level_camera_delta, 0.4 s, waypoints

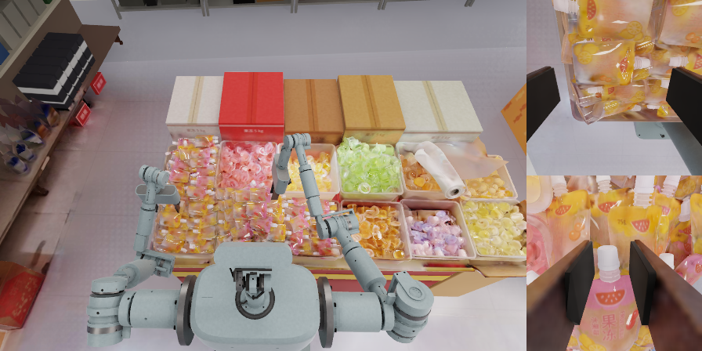R 30 1253 667, -17 96 -22, 11 -20 -97, 28. L -439 1257 602, -1 100 1, 100 1 -2, 88. Camera 1527, -1 85 52, 100 2 0

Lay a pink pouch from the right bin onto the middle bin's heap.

R557466468508484503557 L502501499500500500499
